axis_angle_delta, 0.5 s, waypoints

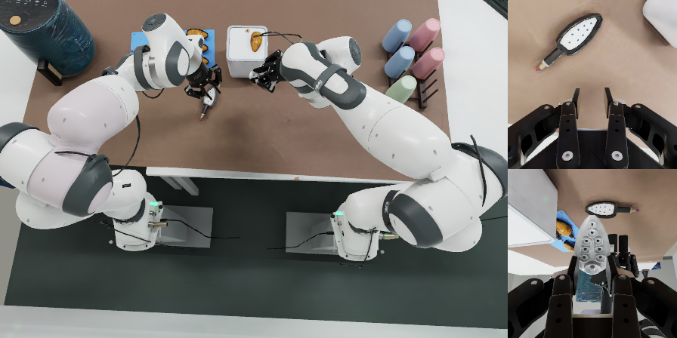R 401 -17 210, 18 70 -69, -97 24 -1, 32. L 379 128 118, -8 -33 -94, 59 -78 23, 34. Camera -142 -28 1145, 24 1 -97, 4 -100 0

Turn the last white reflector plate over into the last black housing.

right gripper: 0.0
left position: -1.5 4.4 -4.6; rotation: 0.30 -0.29 -0.91 53.9; gripper: 3.4
